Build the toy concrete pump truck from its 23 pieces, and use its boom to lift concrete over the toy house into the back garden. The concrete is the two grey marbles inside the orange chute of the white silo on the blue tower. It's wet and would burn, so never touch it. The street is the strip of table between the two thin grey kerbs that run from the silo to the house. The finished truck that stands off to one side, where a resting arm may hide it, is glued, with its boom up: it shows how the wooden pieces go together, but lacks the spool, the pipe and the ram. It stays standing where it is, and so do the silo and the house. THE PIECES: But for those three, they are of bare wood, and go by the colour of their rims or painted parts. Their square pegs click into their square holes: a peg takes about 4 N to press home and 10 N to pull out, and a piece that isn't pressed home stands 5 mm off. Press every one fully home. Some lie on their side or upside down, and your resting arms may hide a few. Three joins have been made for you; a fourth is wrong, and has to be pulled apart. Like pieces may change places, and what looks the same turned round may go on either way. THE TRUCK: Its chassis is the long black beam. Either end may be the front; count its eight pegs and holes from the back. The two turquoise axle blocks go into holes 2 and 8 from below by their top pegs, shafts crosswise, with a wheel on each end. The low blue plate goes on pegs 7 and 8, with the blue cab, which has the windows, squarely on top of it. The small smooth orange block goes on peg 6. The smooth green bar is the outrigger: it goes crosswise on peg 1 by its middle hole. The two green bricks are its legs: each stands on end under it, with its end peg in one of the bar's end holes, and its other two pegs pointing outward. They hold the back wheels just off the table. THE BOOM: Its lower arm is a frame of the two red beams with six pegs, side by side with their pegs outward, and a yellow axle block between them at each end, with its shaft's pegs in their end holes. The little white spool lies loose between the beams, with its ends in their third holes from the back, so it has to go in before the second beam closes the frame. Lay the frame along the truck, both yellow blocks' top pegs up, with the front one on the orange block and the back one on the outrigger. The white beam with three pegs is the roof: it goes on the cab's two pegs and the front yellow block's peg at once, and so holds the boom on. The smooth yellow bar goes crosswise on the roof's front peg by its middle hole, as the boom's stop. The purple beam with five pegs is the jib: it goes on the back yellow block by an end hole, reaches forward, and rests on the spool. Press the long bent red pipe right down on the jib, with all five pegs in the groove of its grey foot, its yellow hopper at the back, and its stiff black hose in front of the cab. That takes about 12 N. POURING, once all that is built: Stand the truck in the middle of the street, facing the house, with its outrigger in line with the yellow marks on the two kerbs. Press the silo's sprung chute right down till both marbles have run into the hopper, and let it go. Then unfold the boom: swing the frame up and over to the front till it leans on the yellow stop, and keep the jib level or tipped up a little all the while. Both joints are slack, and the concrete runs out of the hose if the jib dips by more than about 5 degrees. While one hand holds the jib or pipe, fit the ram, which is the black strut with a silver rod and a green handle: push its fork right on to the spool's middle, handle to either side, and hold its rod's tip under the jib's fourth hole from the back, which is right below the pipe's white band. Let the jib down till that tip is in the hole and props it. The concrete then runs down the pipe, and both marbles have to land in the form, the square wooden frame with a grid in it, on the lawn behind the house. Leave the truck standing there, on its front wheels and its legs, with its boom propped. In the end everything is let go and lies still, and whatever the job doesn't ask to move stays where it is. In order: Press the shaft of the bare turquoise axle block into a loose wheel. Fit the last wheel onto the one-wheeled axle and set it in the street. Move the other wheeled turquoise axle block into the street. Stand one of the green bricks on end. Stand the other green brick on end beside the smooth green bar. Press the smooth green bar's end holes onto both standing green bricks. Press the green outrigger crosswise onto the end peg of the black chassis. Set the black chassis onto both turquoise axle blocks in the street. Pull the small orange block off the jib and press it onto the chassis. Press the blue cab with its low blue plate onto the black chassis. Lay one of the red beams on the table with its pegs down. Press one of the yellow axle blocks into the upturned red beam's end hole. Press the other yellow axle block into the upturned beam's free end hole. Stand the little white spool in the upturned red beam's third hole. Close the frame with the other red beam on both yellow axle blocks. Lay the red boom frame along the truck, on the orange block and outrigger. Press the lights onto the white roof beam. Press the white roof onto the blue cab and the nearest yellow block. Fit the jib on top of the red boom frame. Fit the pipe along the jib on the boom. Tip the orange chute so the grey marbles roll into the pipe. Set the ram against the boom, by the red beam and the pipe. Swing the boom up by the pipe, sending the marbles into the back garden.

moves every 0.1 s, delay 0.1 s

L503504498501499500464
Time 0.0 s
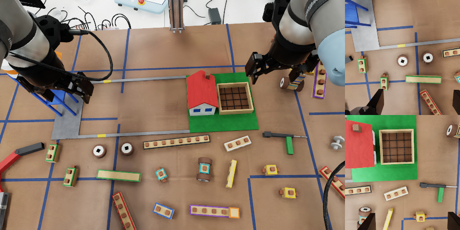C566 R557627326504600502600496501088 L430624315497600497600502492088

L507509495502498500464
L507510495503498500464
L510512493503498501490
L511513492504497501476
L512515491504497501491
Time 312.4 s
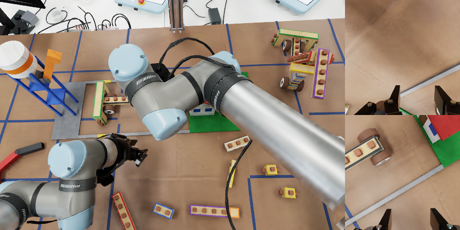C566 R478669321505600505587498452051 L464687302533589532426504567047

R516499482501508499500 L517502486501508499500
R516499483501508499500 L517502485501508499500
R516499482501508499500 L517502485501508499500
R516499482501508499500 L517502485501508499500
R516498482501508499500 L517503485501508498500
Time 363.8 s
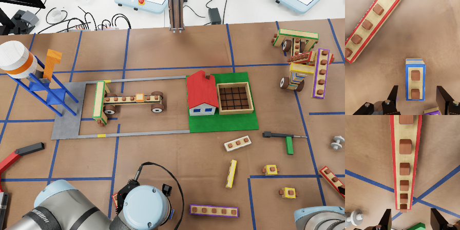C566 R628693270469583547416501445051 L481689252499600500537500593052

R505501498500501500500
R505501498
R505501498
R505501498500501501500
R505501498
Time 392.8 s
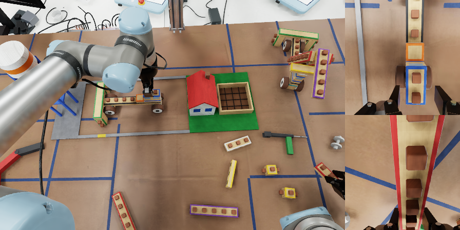C566 R618695277472588538414494450031 L471677353497600500498500600048

R477493504490503499490
R477493504490502498490
R477493504490502498490
R477494504490502498490
R480494504491502499490
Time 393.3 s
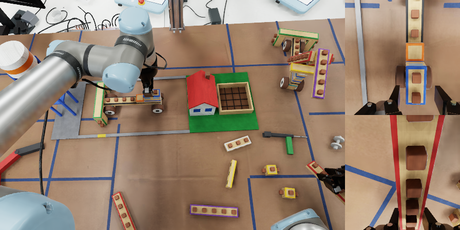C566 R611693279474592529412490453031 L471677353497600500498500600048

R480494504491502499490 L501498499500499500508
R479494504491502499490 L501497498501499499508
R478494504491503499490 L501496497501498499508
R478494504490503499490 L501494496501498499508
R477494504490503499490 L501493496502498499500
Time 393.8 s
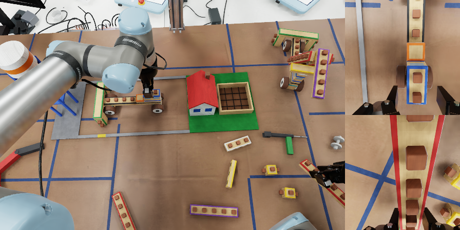C566 R605691280475595521411486456031 L471677353497600500497500600054

R477494504490502499490 L501493496502498499500
R480494503491502499490 L501494496
R480494503491502499490 L502491494502497498500
R479494503491502499490 L502489491503495498500
R478494504490502498490 L503486489504494497500
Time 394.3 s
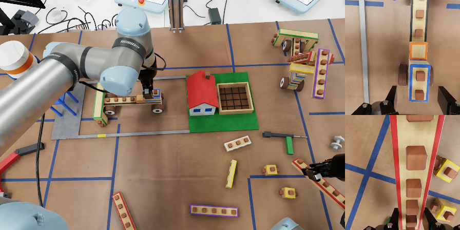C566 R599690281476596512410483460031 L471675351498600502495498600055

R478494504490502498490 L503484487504493497500
R477494504490502498490 L504483487505493496500
R477494504490503499490 L504482486505493496500
R480494503491502499490 L503484488504494497500
R480494503491502499490 L503483487504494497500
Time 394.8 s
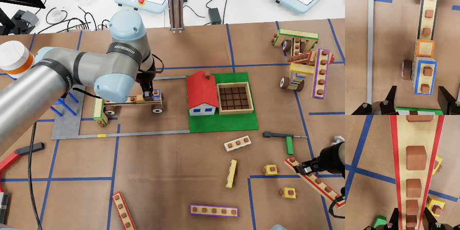C566 R592688283477597503409480464031 L472671348501600506488494599055

R480494504491502499490 L503483487504493497500
R479494504490502499490 L503482486505493496500
R478494504490503499490 L504481485505492496500
R477494504490503499490 L504481485505492496500
R477494504490503498490 L504480484505492496500
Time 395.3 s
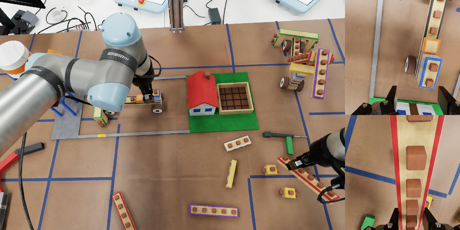C566 R586686284478597494408477469031 L473666344504599510481491598055

R479494503491502498490 L503482486505493496500
R479494503491502498490 L503482486505493496500
R479494503491502499490 L503482486505493496500
R479494504490502499490 L504482485505492496500
R478494504490502499490 L504481485505492496500
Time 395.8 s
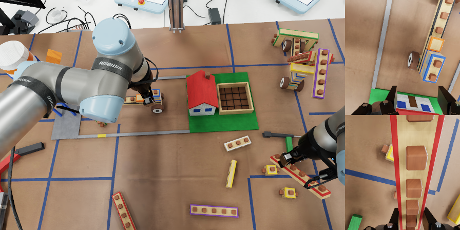C566 R579684285479597485407476473031 L474661339507598516472487595055

R478494504490502499490 L504481484505492496500
R477493504490502499490 L504480484505492496500
R480494504491502499490 L503482486505493497500
R479494504491502499490 L503482486505493497500
R479494504490502499490 L503482486505493496500
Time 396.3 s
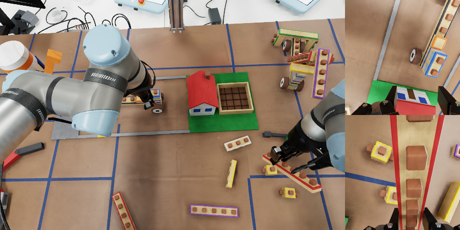C566 R573682287479595476406474478031 L475655335510597521464483592055

R478494504490502499490 L503482485505492496500
R478494504490502498490 L503481485505492496500
R477493504490503498490 L504481484505492496500
R477493504490503498490 L504481484505492496500
R480494503491502499490 L503482486505493496500
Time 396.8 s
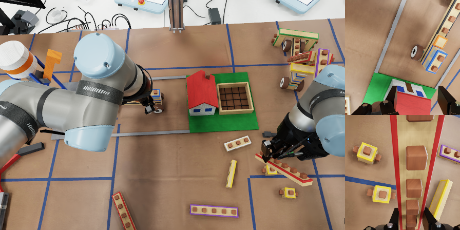C566 R566680288479592467405473483031 L475650330512596527456481588055

R479494503491502499490 L504484486505493497500
R479494503491502499490 L505486485505493496500
R478493504490502499490 L507487484505492496500
R477493504490503499490 L508488483505492496500
R476493504490503499490 L508488483505492496500
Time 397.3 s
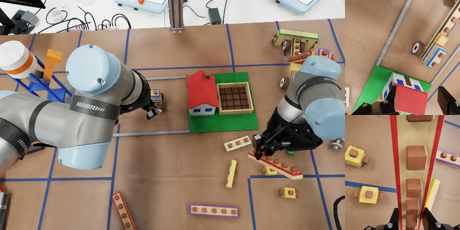C566 R560679290479588458405472488031 L477645326513594532449478583055

R476493504490503499490 L508488483505492496500
R479494504491502499490 L507490485504493497500
R479494504491502499490 L509492484505493497500
R479494504491502499490 L511495483505493497500
R478494504490502499490 L513496482505492496500
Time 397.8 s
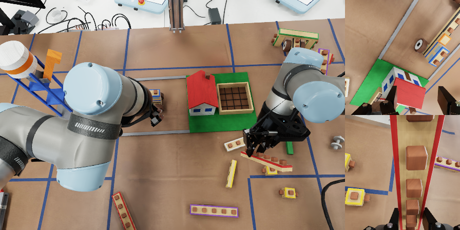C566 R553677291479584450404472494031 L479642321514592538441477578055

R477493504490502499490 L514497482505492496500
R477493504490502499490 L514498481505492496500
R477493504490502499490 L514498481505492496500
R479494504491502499490 L513498483505493497500
R479494504491502499490 L513498483505493496500
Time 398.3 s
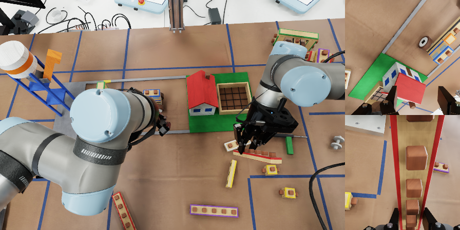C566 R547675293478579442404472499031 L483642315514589543434476571055

R479494504491502499490 L513499483505493496500
R478493504490503499490 L514499482505493496500
R477493504490503499490 L514499481505492496500
R477493504490503499490 L515499481505492496500
R477493504490503499490 L515499481505492496500
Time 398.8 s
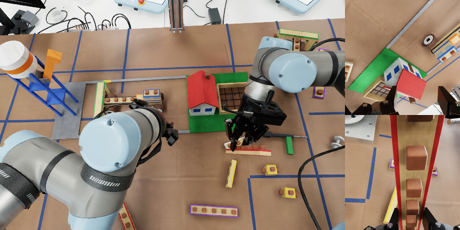C566 R540673294477573435404473504031 L487642310514586549428475565055

R479494503491502499490 L513499483505493497500
R479494504491502499490 L514499484505493497500
R479494504490502499490 L515499485505493496500
R478493504490502499490 L516499485505492496500
R477493504490502499490 L517499485505492496500
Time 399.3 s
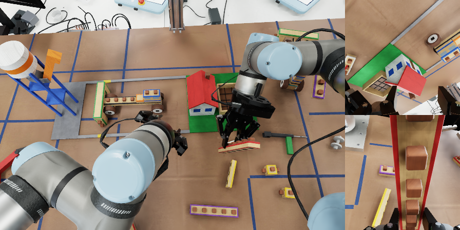C566 R534671295476566429404475509031 L491641304513583554422475558055

R476493504490502498490 L518500485505492496500
R476493504490502498490 L518500485505492496500
R479494504491502499490 L516500487504493497500
R480494504491502499490 L517500488504493497500
R480494504491502499490 L519500490504493496500
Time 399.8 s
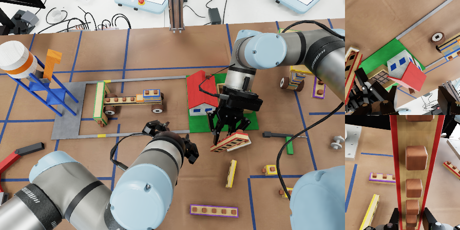C566 R527669297475559423404477513031 L496641300512580559417476550055

R479494504491502499490 L521500491505492496500
R479493504491503499490 L522499492505492496500
R478493504491503499490 L523498493505492496500
R479493504491503499490 L523498493505492496500
R481494503492502499490 L521498494505493496500
